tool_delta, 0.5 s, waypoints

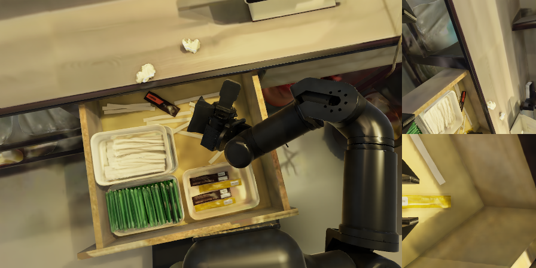R 79 914 266, 21 82 53, 93 0 -36, 41. L -503 592 -47, 29 59 76, 95 -4 -32, 105. Camera 772, 0 98 19, 100 0 0

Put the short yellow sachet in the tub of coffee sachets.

R480501529500500500501
